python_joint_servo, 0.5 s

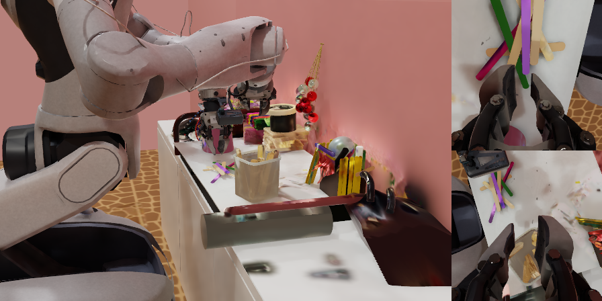R joints -73 -34 62 -110 -28 -42 51, 387 -132 209, 20 74 -64, 96 -26 0, 22. L joints 58 -62 -25 -91 53 -33 -63, 341 66 42, 2 -28 -96, -100 -7 0, 14. Camera 49 -1295 466, 22 93 -29, 97 -23 0
right.servo_j([-1.280, -0.588, 1.085, -1.924, -0.488, -0.729, 0.893])
right.gripper.move(0.022)
left.servo_j([1.014, -1.086, -0.432, -1.596, 0.933, -0.571, -1.101])
left.gripper.move(0.014)

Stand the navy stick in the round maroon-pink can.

right.gripper.move(0.021)
left.servo_j([1.027, -1.109, -0.415, -1.544, 0.975, -0.576, -1.054])
left.gripper.move(0.015)
